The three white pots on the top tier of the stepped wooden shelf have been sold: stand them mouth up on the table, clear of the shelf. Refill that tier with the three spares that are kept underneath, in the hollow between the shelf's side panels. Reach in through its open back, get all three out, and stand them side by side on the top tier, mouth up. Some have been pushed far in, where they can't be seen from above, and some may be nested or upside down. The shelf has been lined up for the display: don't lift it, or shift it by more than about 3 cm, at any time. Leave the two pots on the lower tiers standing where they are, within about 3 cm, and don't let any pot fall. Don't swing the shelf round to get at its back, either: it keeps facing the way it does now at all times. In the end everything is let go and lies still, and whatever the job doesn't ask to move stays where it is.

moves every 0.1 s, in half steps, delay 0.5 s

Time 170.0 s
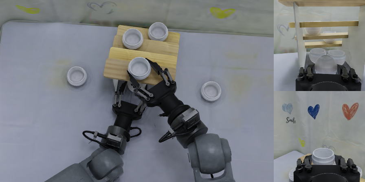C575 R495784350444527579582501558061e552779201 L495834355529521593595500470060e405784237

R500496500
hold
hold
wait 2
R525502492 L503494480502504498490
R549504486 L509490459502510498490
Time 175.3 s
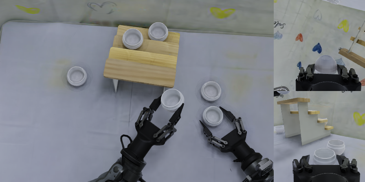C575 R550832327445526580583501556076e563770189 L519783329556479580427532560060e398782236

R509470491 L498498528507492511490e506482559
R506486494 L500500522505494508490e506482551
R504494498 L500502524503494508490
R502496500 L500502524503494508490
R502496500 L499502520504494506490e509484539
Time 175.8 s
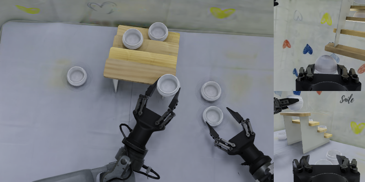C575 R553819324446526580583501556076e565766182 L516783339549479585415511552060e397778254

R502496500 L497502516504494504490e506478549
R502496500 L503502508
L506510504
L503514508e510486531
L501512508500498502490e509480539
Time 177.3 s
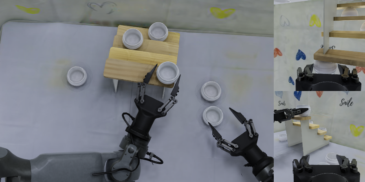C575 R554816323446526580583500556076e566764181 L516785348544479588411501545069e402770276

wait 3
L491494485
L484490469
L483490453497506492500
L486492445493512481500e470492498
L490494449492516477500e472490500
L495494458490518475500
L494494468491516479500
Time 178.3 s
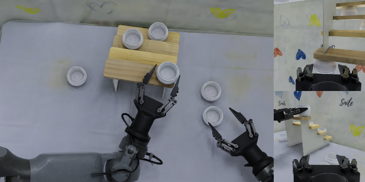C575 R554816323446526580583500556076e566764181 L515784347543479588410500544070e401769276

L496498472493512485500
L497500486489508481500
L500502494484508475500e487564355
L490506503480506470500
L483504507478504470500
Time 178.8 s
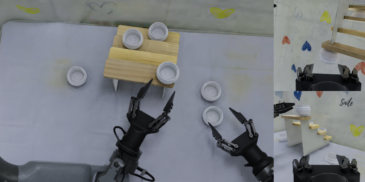C575 R554816323446526580583500556076e566764181 L512782335550476584418518554070e394769272

L483502507475504462500
L490496503471508456500e536522392
L488502503458514437500
L492498505450522418500
L496494502446524410500e524506444
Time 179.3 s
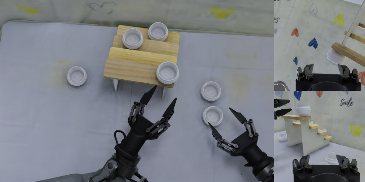C575 R554816323446526580583500556076e566764181 L513782332554476581430541559070e392778249

L496492500441526403500e533506426
L490494501441524403500
L490494503446524410500
L492496501446524412500
L492496501446522414500
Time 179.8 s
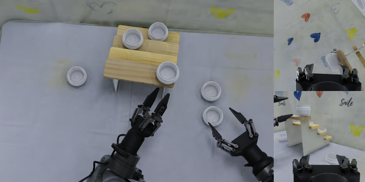C575 R554816323446526580583500556076e566764181 L513783333553477582475588541070e398782230

L490508503464512449500e494498498
L488524505481502483500e483498513
L490544505479500488500
L490560505473500486500
L484566505471498486500
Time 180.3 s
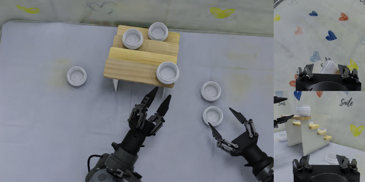C575 R554816323446526580583500556076e566764181 L513783332552476582560579485070e404783217

L481568507469496486500e496498500
L483566507469494484500e496500506
L486564505471496484500
L486564505471494484500
L481566507471492484500
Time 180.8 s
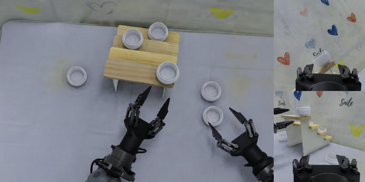C575 R554816323446526580583500556076e566764181 L510793334550486586575557466070e404783216

L481568507471492482500e504502506
L481564507473490482500e497502514
L490536505485494491500
L494530504488496493500
L494532506487494491500
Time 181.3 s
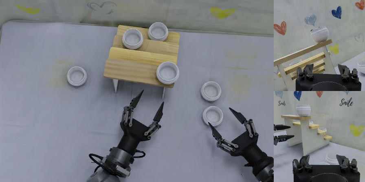C575 R554816323446526580583500556076e566764181 L506810336545504589584533456070e405783215

L490532505487494491500e495502516
L490528503488496493500e486500521
L494516502494498498500
L496512502494498498500
L496514502494496496500
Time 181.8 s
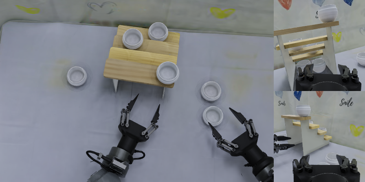C575 R554816323446526580583500556076e566764181 L504822337541515590589514457070e406783216

L494516502494496496500e491500519
L494516502494496496500e484500523
L496512504496498498500
L498510500496498498500
L498506500
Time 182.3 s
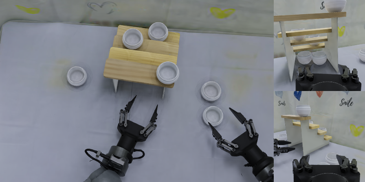C575 R554816323446526580583500556076e566764181 L502828337539521590591505459070e406783218

Le493500508
L496502502e491500509
hold
hold
hold
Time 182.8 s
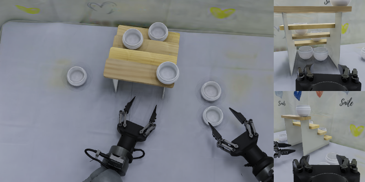C575 R554816323446526580583500556076e566764181 L502831337537524590592500462070e405783221

hold
L500502524500502500494
L504506548500506500494
L505504569500508500500
L505506575500506500500
L504504560500504500500e500498560
L510504553500504500500e502496560
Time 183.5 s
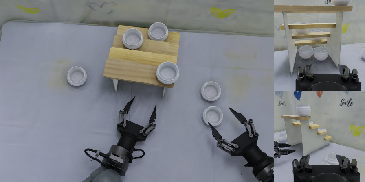C575 R554816323446526580583500556076e566764181 L501832338537524590592500461069e404783223

L517504547502506502500
L515502537
L516502529
L516502525498502500500
L514500523e501494538
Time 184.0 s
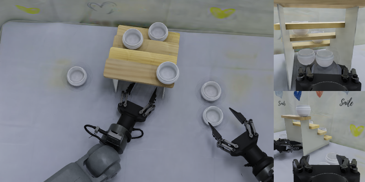C575 R554816323446526580583500556076e566764181 L503833353542524587590499457065e406784235

L507500515e492492533
L507500511
L507502511502502500500
L507500513
L507500509
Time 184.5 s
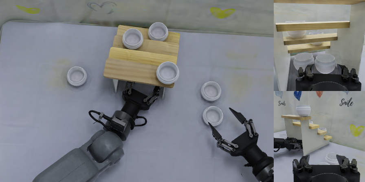C575 R554816323446526580583500556076e566764181 L507833362544524586589499454065e409783244

L506500504e492494522
L504500502500502500479e491494519
L502498500500502502479
L502500500500500500484
L502500500500500500484
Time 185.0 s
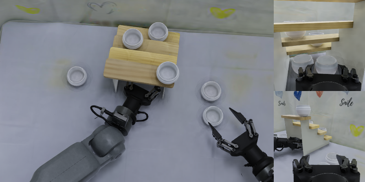C575 R554816323446526580583500556076e566764181 L508834365545524586589500454065e409782249

L500500500500500500484
L500494496
L498488494
L498490496
L500496498
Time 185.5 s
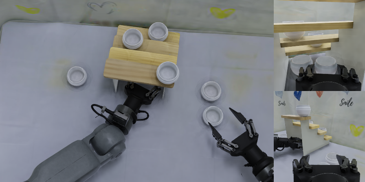C575 R554816323446526580583500556076e566764181 L508834365545524586589500453061e408782251

hold
hold
L489496479500494500490
L477492458500486500490
L472492440500484498490
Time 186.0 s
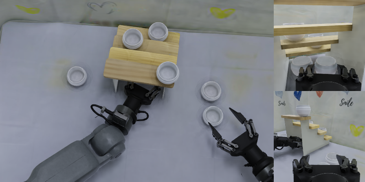C575 R554816323446526580583500556076e566764181 L508832365545524586588500453061e407782250

L473488436500484498490
L481490455500488498490
L485486453504492496490
L474480446508490497490e474496470
L473486434506490496490e472496466
L471456436516490495490
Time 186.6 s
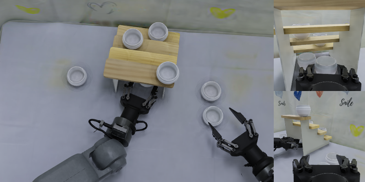C575 R554816323446526580583500556076e566764181 L502831355534524591593500464061e404783242

L463432435525488494490
L465416455527490492490
L470402478529492492490
L468390494531492492490
L470394494531492492490
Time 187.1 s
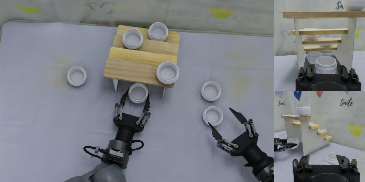C575 R554816323446526580583500556076e566764181 L495826343527516595596500473061e400783233

L470394498527490494490
L468398504522490496490
L476430520500494498490
L483468535478496502490e491496489
L489476535474498502490e499498490
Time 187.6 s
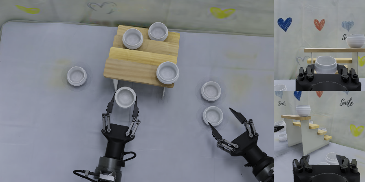C575 R554816323446526580583500556076e566764181 L486801335518489598598500482061e394781226

L492486533474500500490
L494490534472500500490
L493488536472498502490
L495482536476500500490
L496484530480500501490
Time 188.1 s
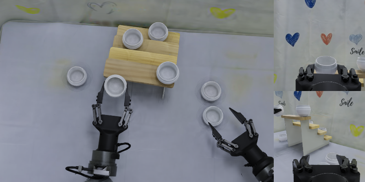C575 R554816323446526580583500556076e566764181 L480785340512489599599501488061e391780225

L494488526486498501490
L501492518492500499490
L499500516
L501504514498500500490
L501508514496500500490
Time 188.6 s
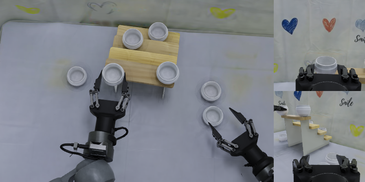C575 R554816323446526580583500556076e566764181 L479786347512516598599501488061e393781227

L501508514
L499504512498498500490
L500504506
L500500504500500500514e493498516
L498500504500500500512e489496515
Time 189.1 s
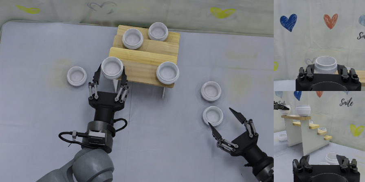C575 R554816323446526580583500556076e566764181 L478786351512522597599500488061e395782230

L500500502500500500509
L502500500
hold
hold
hold
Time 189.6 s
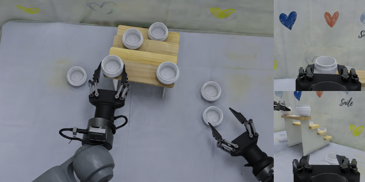C575 R554816323446526580583500556076e566764181 L478787353511524596599500489070e396782232

hold
hold
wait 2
L497498480502500500500
L495496458
L500504450516500497500
